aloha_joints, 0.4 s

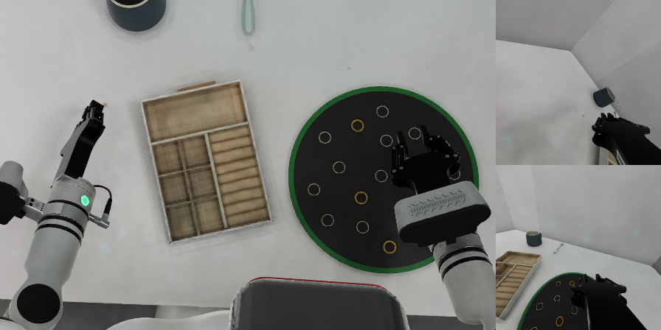R joints -20 103 35 110 -52 -34 -121, 324 -150 128, 83 20 -53, 32 -93 16, 25. L joints 24 -97 -46 -96 81 24 12, 327 297 92, 87 -3 -50, 40 -56 72, 9. Camera 76 50 1067, 20 2 -98, 10 -99 0
[0.418, -1.695, -0.803, -1.680, 1.418, 0.426, 0.215, 0.15, -0.345, 1.794, 0.614, 1.918, -0.913, -0.590, -2.110, 0.40]

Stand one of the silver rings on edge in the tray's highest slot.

[0.275, -1.431, -0.708, -1.868, 0.830, 0.388, 0.320, 0.15, -0.033, 1.653, 0.527, 2.035, -0.421, -0.849, -2.355, 0.39]
